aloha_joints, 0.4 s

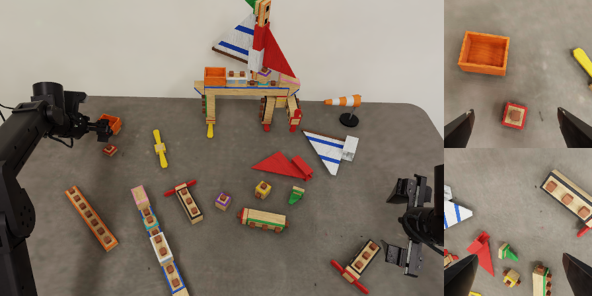R joints -7 63 61 -56 -5 98, 276 -320 183, 48 3 -88, -85 25 -46, 75. L joints 12 132 116 -38 20 15, 581 369 95, 58 -22 -79, -20 -97 12, 76. Camera 6 11 716, 65 0 -76, 2 -100 1
[0.211, 2.312, 2.022, -0.663, 0.344, 0.267, 0.86, -0.116, 1.108, 1.061, -0.982, -0.088, 1.713, 0.85]

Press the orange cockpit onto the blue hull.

[0.257, 2.396, 2.052, -0.518, 0.390, 0.385, 0.87, -0.116, 1.108, 1.061, -0.982, -0.088, 1.713, 0.87]
